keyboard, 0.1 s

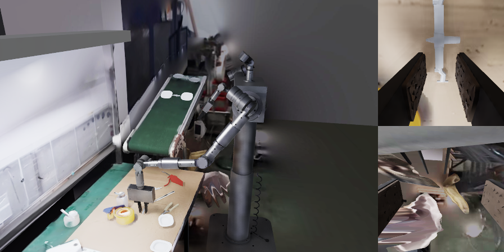R 91 729 2231, -54 83 10, 16 -2 99, 78. L -267 1034 1398, 2 100 8, 97 0 -22, 27. Camera 1053, 0 34 94, 100 0 0

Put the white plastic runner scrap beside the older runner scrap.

L> f1 x1
